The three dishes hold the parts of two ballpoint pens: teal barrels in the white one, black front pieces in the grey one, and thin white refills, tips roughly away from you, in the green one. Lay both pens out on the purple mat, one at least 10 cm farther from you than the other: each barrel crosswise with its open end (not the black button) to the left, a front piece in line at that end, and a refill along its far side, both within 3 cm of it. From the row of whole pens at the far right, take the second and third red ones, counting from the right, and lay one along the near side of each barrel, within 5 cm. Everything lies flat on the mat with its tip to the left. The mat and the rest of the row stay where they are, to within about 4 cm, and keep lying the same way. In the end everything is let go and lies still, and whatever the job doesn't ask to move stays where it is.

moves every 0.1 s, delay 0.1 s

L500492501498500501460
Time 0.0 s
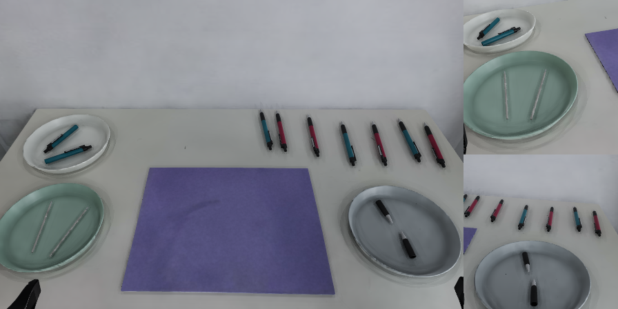C545 R574591292496519598600497505094 L430596295499533594599510497094

L500484503496499502460
L500465511491499504460
L500442519489499505477
L499429535487500505490
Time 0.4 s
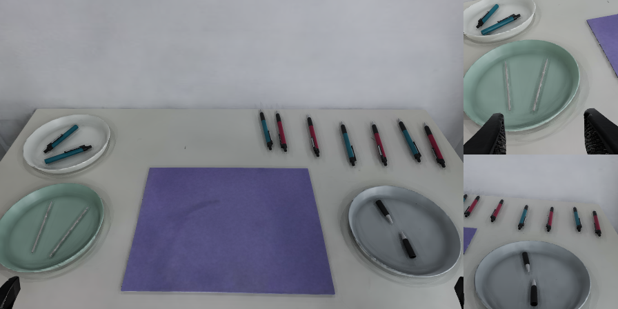C545 R574591292496519598600497505094 L430594296498542591599514496044

L498428546485501505500
L496437560484502504500
L494446568484503504500
L491460575484504502500
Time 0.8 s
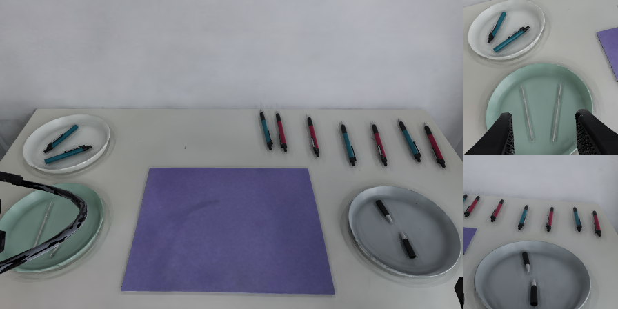C545 R574591292496519598600497505094 L429574311494559580598520492039

L488470578485505501500
L484483578486506500500
L483491577487506500500
L481500573489507499500
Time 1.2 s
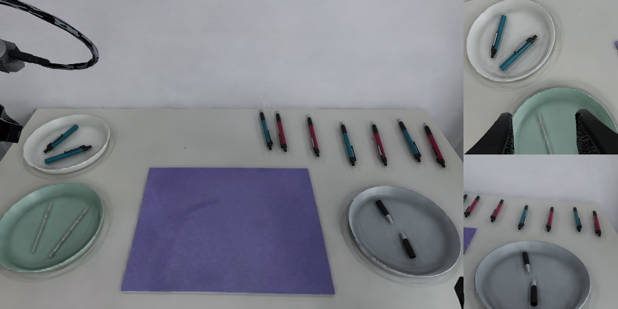C545 R574591292496519598600497505094 L424571338496576565596520483039

L479506569490507498500
L477513562491507497500
L477517557492508496500
L478521550494508495500
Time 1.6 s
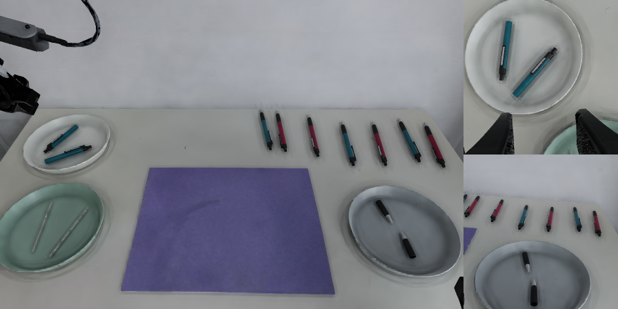C545 R574591292496519598600497505094 L415583363500587550595515473039

L478523545495509495500
L481520535496509495500
L484516528497509495500
L492500518500507495500
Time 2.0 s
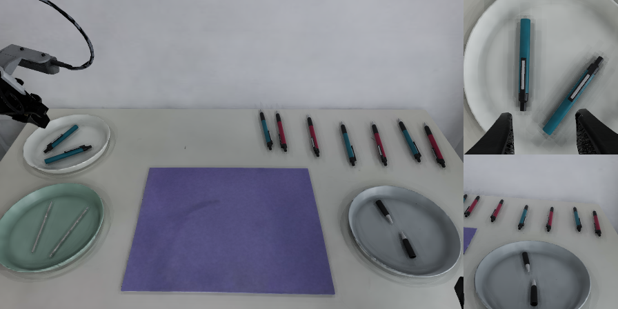C545 R574591292496519598600497505094 L404606379507592537593507465039

L498486511502506496500
L504468505505504497500
L508455502506503498500
L510450501507502498500
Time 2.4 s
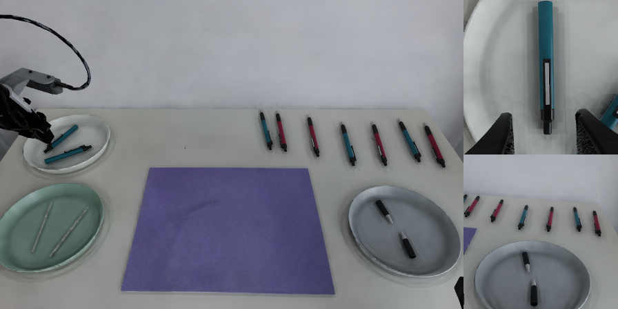C545 R574591292496519598600497505094 L400618383510594532592503461039

L511448500507502498500
L511450499507502498500
L511450499507502497500
L509453500507502498500
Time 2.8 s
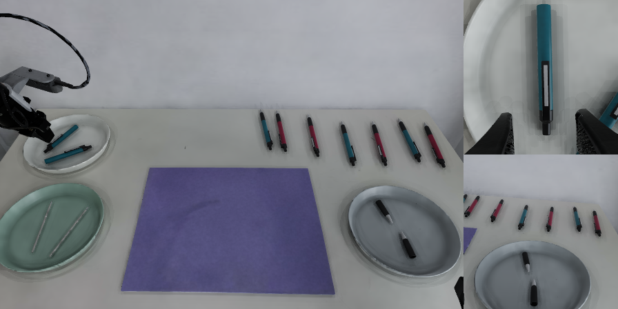C545 R574591292496519598600497505094 L401617383512594532592502461039

L506461500506502499500
L504474500504501500500
L502487500
L501497500
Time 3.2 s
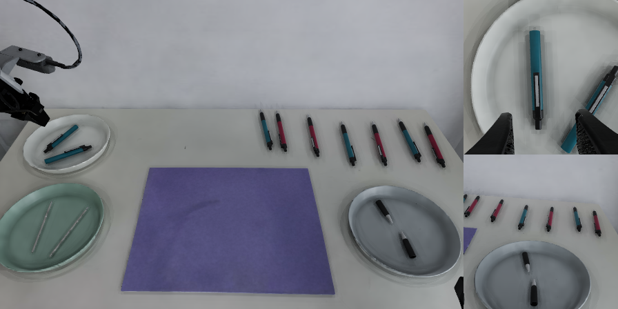C545 R574591292496519598600497505094 L403606383513592537591503459039

hold
hold
L501506504499500500489
L502512508499500500489
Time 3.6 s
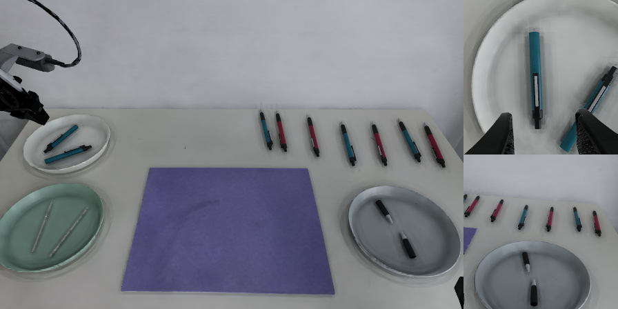C545 R574591292496519598600497505094 L403605384514592537591503459036

L504525516498500500494
L507539521497500500500
L510547523497500501500
L509549522497501501500
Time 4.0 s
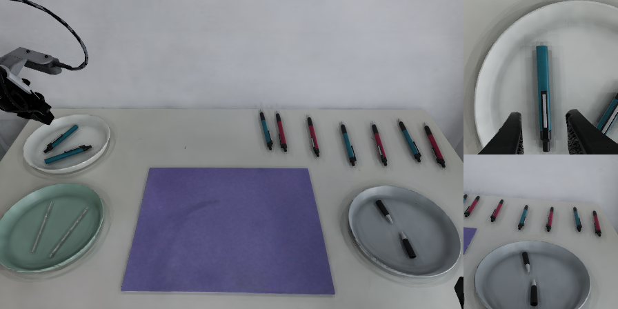C545 R574591292496519598600497505094 L404612388514592537591503459028

L506539517
L503528512
L501518507
L501512506
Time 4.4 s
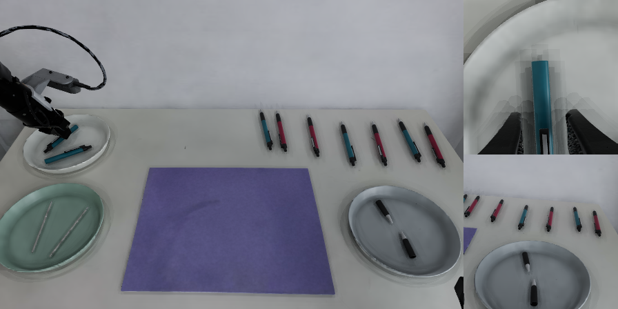C545 R574591292496519598600497505094 L406624392514593534591501458028

L501507505
L502506503
L502505502500500502472
L502505502500500502472
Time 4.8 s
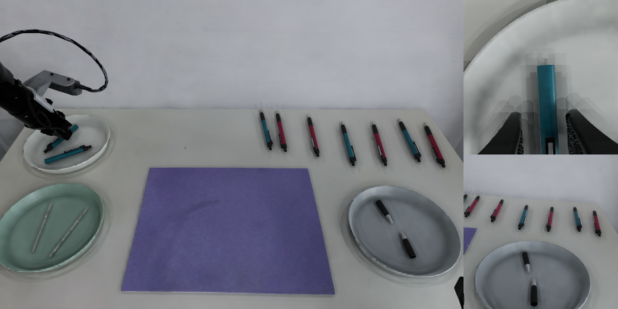C545 R574591292496519598600497505094 L405625393514593535591502458021

L502505502500500501487
L502505501500500501491
L501505501500500501491
L501505500499500501492
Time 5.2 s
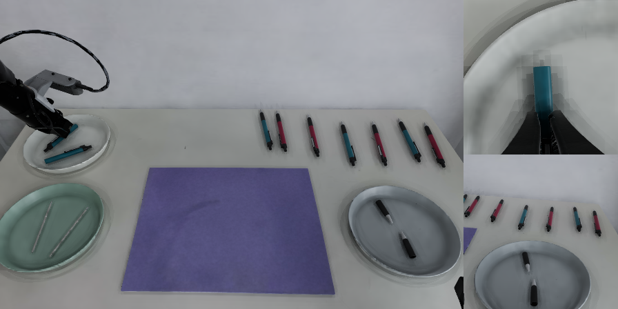C545 R574591292496519598600497505094 L406625394513592536591503458010

L501504499
L501504499
L501504499
L501504499
L501504499
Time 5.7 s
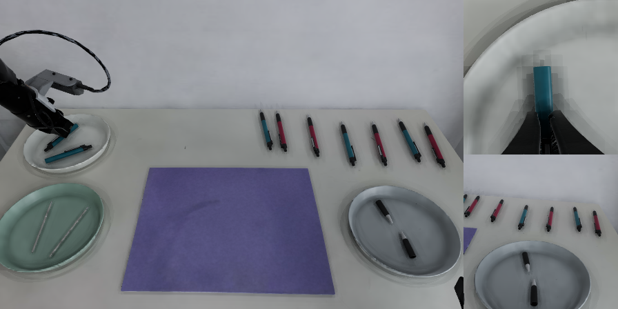C545 R574591292496519598600497505094 L406625394512592536591504458010

L500504499
L500503499
L500503499
L500503499
R499493502498500500460 L501494496
R499485503496499501460 L502486494
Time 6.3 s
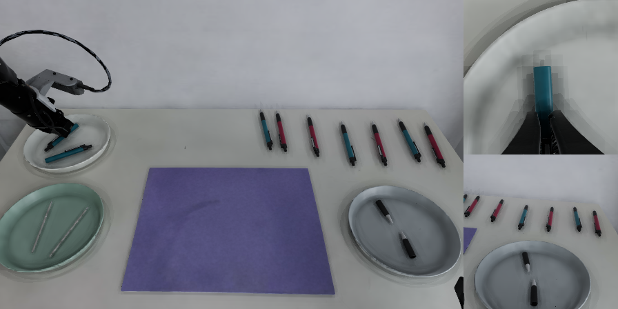C545 R574591292496519598600497505086 L406625394512592536591504458010

R497467512492499501460 L509469485497495497492
R495446520490499502477 L517452477494489494492
R492432537488498501490 L536453472489475489492
R489431550486498501500 L551458471486462485491
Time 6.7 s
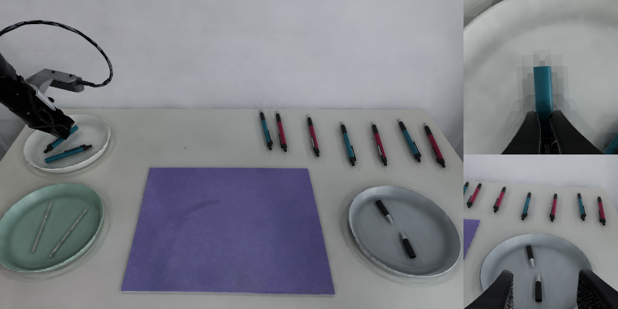C545 R573585296495532595600500505038 L409621389513595530594498466010

R486441564485499501500 L561473469483454484491
R484450572485500501500 L565484468481451484491
R482465578486501500500 L564489467482451487492
R481474580487501499500 L561490467483450489491
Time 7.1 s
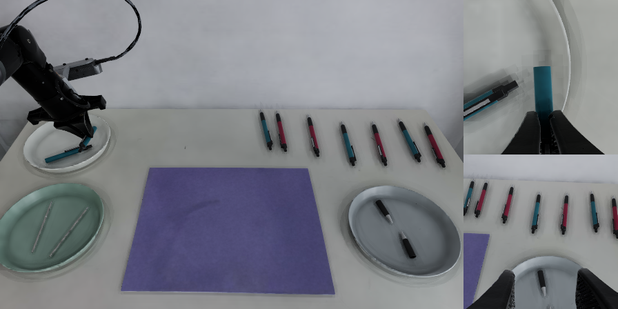C545 R569570315493551586600505506037 L429615379515598516597482517010

R479487580488501499500 L559489467484450491491
R479495579489501499500 L559490469486450493491
R478503575490501499500 L558490470487451495491
R478508571491501498500 L558492469488451497491
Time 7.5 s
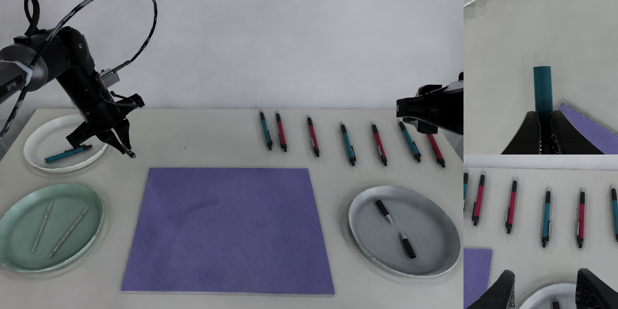C545 R562574343493568573600506503037 L450614367516599505571485569010

R478515565492501498500 L558493469490452498491
R479518561493501497500 L558494468491452499491
R479522555494501497500 L556498469493459500491
R480523550495502497500 L554502470494466501491
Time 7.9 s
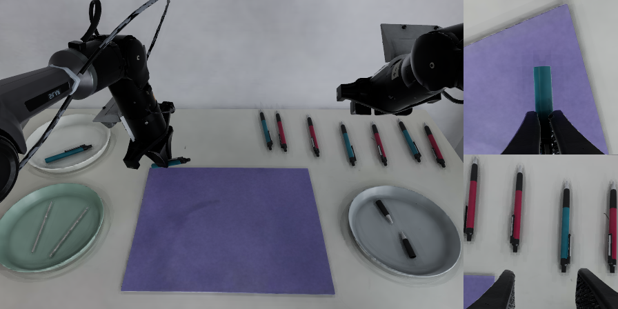C545 R555591365495580559600505501037 L472613356514599502526495596010

R482521541497502497500 L539504476496479502491
R484516535498502497500 L526505483497489502491
R489500525501501498500 L508503491498495503491
R493485518503501498500 L497503497499498503491
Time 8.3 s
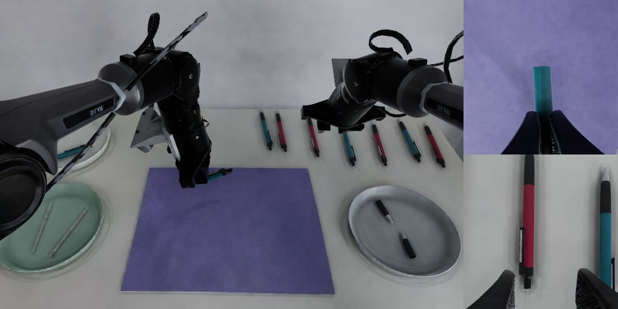C545 R548615379499588548600502499037 L487614348514599501504499600010

R498467510505501499500 L493502500499499503491
R500455506507500499500 L493502500
R502449504508500499500 L493501500
R502448503508500499500 L493501500
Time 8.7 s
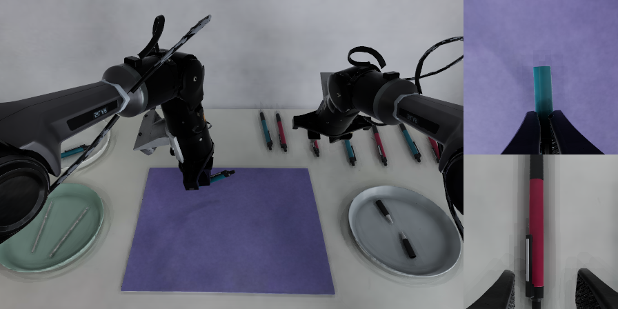C545 R547622381500589545600502498037 L488615348513599501503499600010

R502448503508500499500 L494500501
R502448503508500499500 L495500500
R501453502508500500500 L496500500
R501460502507500501500 L497500500
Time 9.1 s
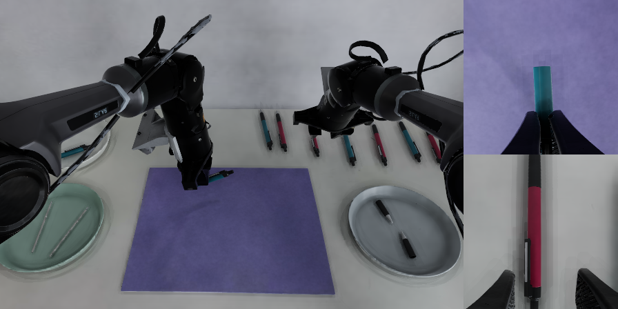C545 R547618382501589546600500498037 L487615348512599501503499600010

R501473501505500501500 L497500500
R500487501
R500497500
hold
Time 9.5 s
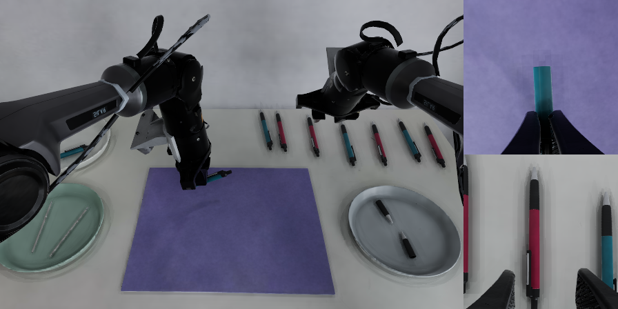C545 R547609382500586551600501498037 L486615348511599500502499600010

hold
hold
R499506504499500500489 L501505500499500500509
R499511507499500500489 L501511500498500501500
R498523515498500500495 L501520500497500502500
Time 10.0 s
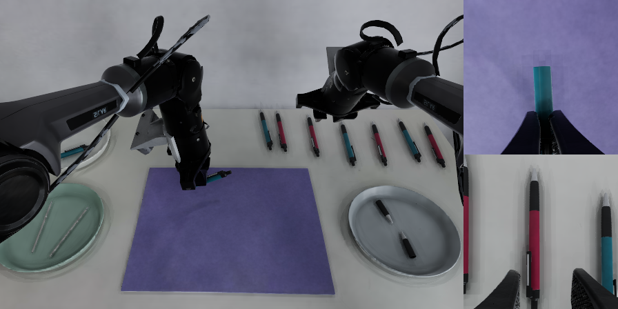C545 R547609383500586551600501498030 L486616348511599500502500600010

R497537521496499499500 L502527500495500502500
R496545523495499499500 L502525500496500502500
R497547521495499500500 L503519500498500502500
R499538514497500501500 L503513500
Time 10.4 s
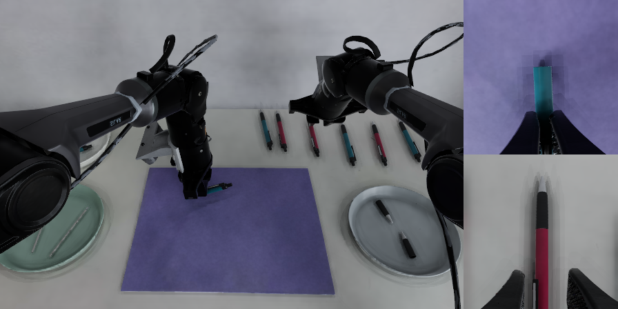C545 R545619390501587550600500499027 L486623348508600495502504600011

R501527508 L502513499499501502500
R502517505 L502512499
R501510506 L502510499
R501505505 L501508499
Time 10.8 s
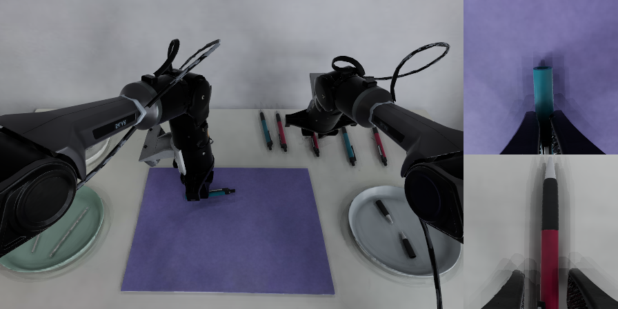C545 R545628391501588547600500499027 L487625348508600495502505600011

R502503504 L501507499
R502502503501501501473 L501506498499500500514
R502501503501501501473 L501505498499500500509
R502501503501501501487 L501503499
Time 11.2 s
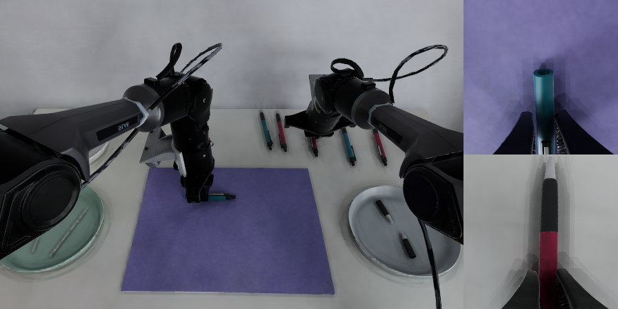C545 R545629391501588547600500499011 L486626348507600494502506600018

R502501503501501501491
R502501503500501501491
R502501502500500501491
hold
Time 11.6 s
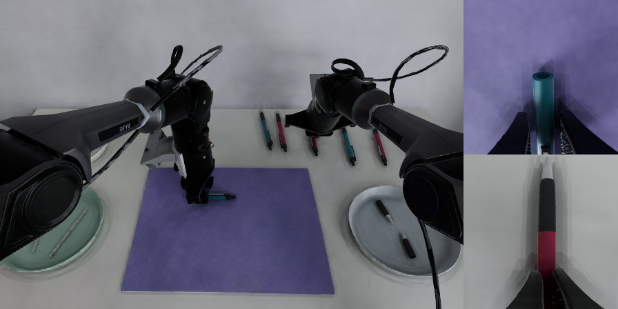C545 R545629392500588548600500499010 L486627348507600494502506600021

hold
hold
hold
hold
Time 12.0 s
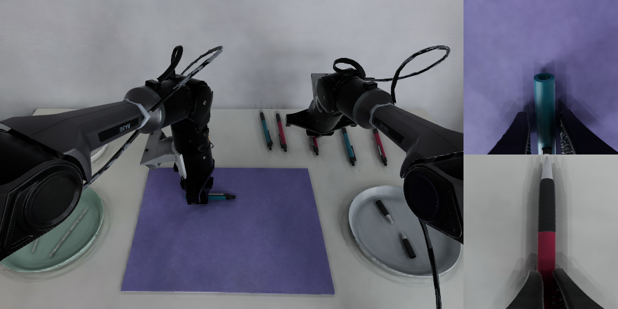C545 R545629393500588548600501499010 L486627348507600494502506600020

hold
hold
hold
R500493497 L501490499502500499500
R501485495 L500480500504500498500
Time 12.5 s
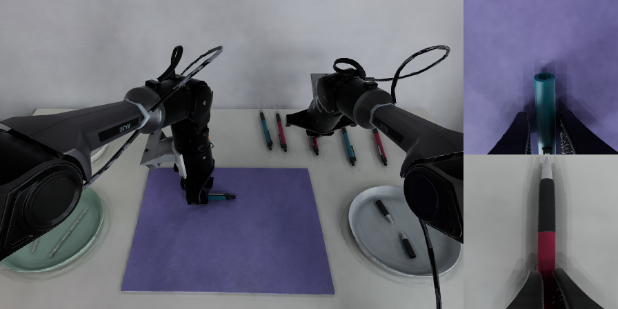C545 R545629393500588548600501499010 L486627348507600494502506600020

R498468485498497499491 L490462504507498496500
R496451477498494498491 L480448509509495494500
R476453462495477497491 L454458518506489494507
R456463450492461495491 L431475525503484494507
